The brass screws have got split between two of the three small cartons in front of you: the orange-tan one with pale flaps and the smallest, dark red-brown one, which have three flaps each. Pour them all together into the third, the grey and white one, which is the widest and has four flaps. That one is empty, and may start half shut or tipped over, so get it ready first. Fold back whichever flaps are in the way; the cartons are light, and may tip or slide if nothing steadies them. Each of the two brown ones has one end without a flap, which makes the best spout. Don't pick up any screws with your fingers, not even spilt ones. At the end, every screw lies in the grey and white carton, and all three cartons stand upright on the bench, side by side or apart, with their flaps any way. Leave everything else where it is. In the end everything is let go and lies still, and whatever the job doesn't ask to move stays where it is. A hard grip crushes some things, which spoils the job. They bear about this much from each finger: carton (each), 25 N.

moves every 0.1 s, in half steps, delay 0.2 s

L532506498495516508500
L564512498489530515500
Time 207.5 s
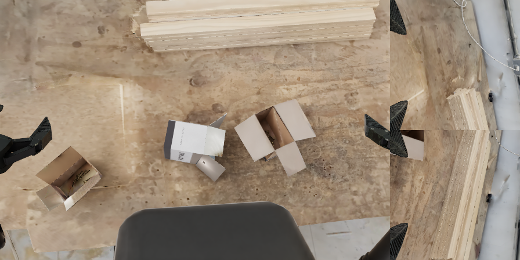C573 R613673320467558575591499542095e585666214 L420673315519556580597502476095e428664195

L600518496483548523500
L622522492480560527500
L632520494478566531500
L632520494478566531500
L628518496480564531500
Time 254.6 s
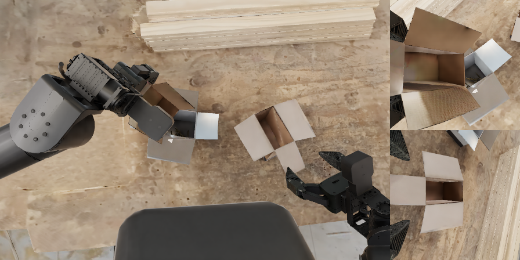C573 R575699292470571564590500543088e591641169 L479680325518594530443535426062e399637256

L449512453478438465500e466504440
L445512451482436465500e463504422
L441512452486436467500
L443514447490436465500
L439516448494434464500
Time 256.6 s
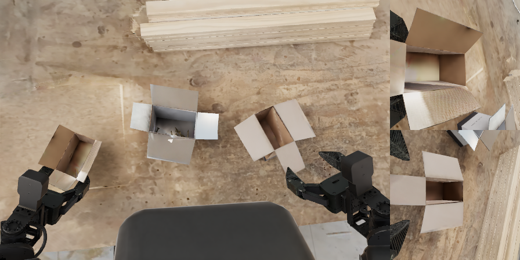C573 R575699292470571564590500543088e591641169 L432720289518569570595506470062e442649165

L504516502e464492500
L502506504e462492500
L504504498
L506502500
L504500502
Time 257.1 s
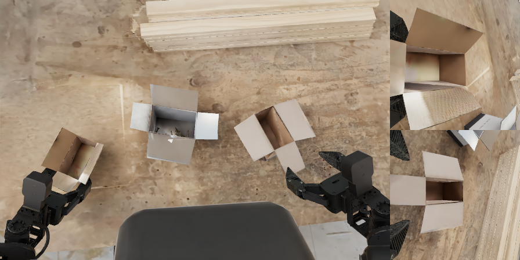C573 R575699292470571564590500543088e591641169 L432725288518570569595506469062e435648165

hold
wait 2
L502500500500500500527
L500500500500500500527
L500498500500500500522
L500498500500500500509
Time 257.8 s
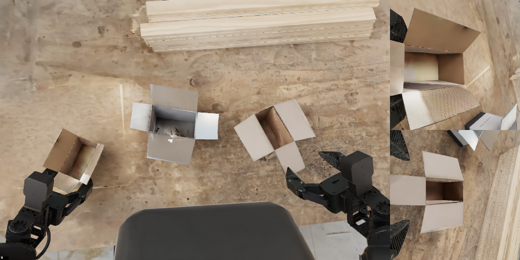C573 R575699292470571564590500543088e591641169 L433725288519570569595506469072e434647165

hold
hold
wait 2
L497488486
L492474472
L485458457e473442458
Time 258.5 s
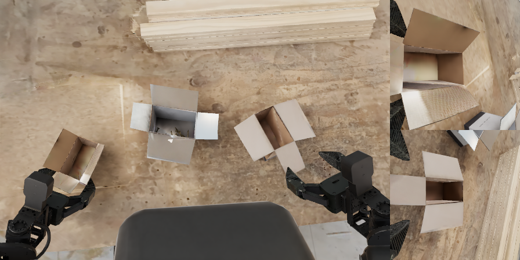C573 R575699292470571564590500543088e591641169 L433724288519570569595505468089e434646164

L483446447e465422450
L480428441
L482414441
L485414455e489408457
L486424467e480414469
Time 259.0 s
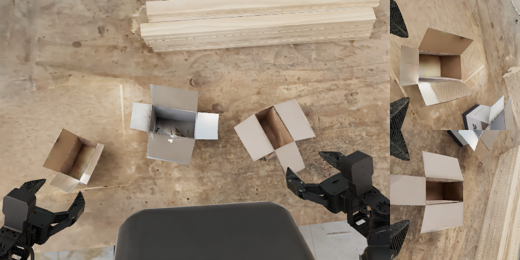C573 R575699292470571564590500543088e591641169 L430710277520569569595505468089e430632155

L491458481
L494488492
hold
hold
hold
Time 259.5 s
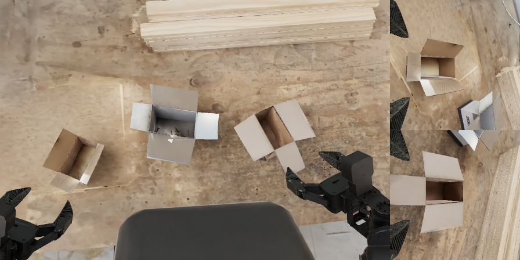C573 R575699292470571564590500543088e591641169 L428698272519570569595505468089e429619149

hold
hold
hold
hold
hold
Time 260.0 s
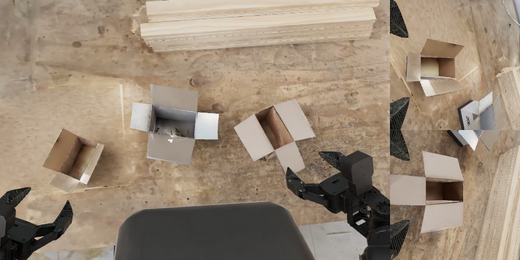C573 R575699292470571564590500543088e591641169 L428698272519570569595505469089e429619149

hold
hold
hold
hold
hold
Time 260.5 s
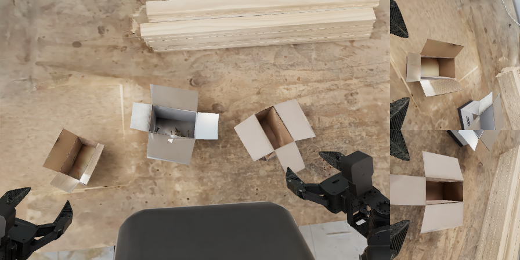C573 R575699292470571564590500543088e591641169 L428698272519570569595505469089e429619149

done
